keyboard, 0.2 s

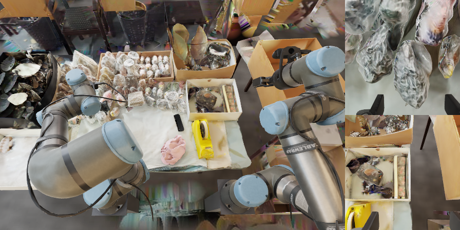R 384 625 482, 1 89 46, 100 -2 3, 88. L -382 926 503, 0 100 0, 97 0 24, 78. Camera 1032, 1 88 48, 100 -1 0

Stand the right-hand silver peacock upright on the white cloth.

L> f12 w1 x1
